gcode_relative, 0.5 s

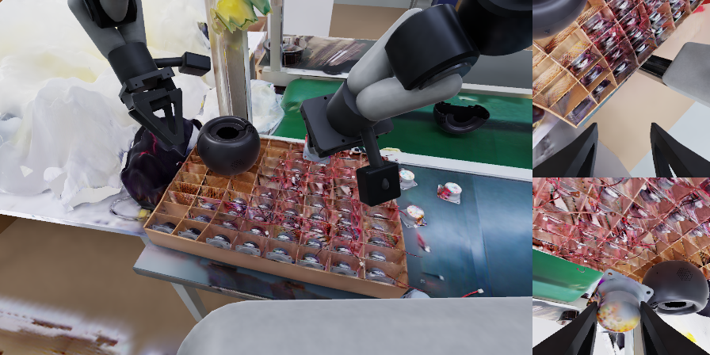R 376 -25 206, 48 15 -86, -34 94 -3, 33. L 397 208 205, -41 -36 -84, -63 -55 55, 41. Base. Camera 62 60 459, 70 0 -72, -1 -100 -1

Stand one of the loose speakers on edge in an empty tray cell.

T1 G91 G1 X18.8 Y124.1 Z-36.5 A4.8 B-15.8 C10.1 S22.2
T2 G91 G1 X0.0 Y0.0 Z0.0 A0.0 B0.0 C0.0 S42.4
